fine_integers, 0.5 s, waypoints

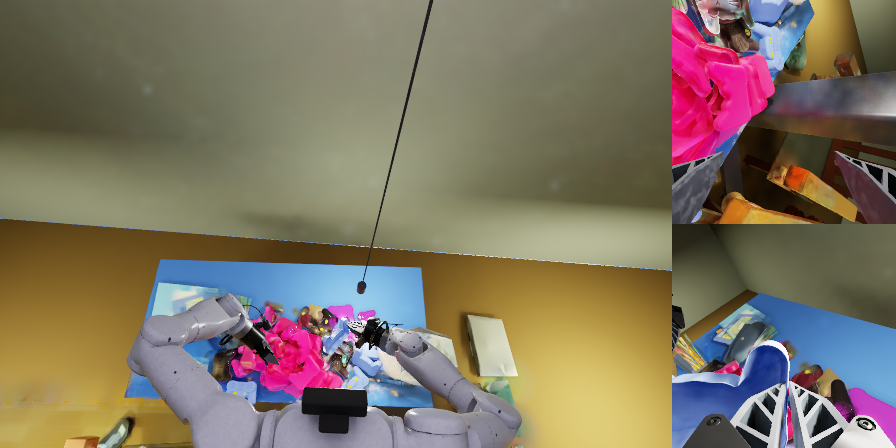R 330 -41 270, 40 81 -43, 72 -57 -39, 2. L 200 219 270, -45 -59 -67, -52 -43 74, 81. Camera 55 5 1532, 48 1 -88, 4 -100 1
32996,-4147,26972,-20514,-7053,-9687,161,19970,21890,26958,21279,-9099,-2530,8107

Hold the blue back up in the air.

31911,-521,33099,-13565,-10685,-10929,0,23727,12117,30982,17637,-2222,-1403,8250
